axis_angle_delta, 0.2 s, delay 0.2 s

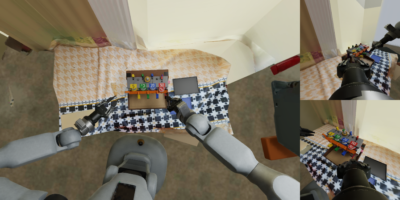R 501 -110 128, 46 46 -76, 70 -71 -1, 0. L 435 157 190, 78 -52 -35, -55 -83 0, 23. Camera 364 -40 1082, 10 2 -99, 18 -98 0

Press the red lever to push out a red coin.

right position: -0.3 -0.2 -1.4; rotation: -0.66 0.74 -0.11 0.8
left position: 0.0 0.0 0.0; gripper: 2.2
